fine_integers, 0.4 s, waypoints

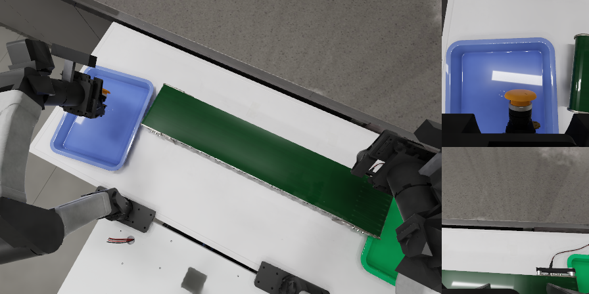R 338 -268 263, 75 1 -66, 1 -100 -1, 73. L 227 418 139, 40 5 -92, 8 -100 -2, 34. Camera 144 -12 755, 20 11 -97, 40 -92 -2
33779,-26837,26284,-28507,-92,-12923,7347,22699,41784,13923,-30384,-1141,-6350,3432

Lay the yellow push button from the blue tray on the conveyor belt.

33775,-26837,26275,-28509,-92,-12918,7347,22479,33570,12841,-30765,-1964,-5332,0
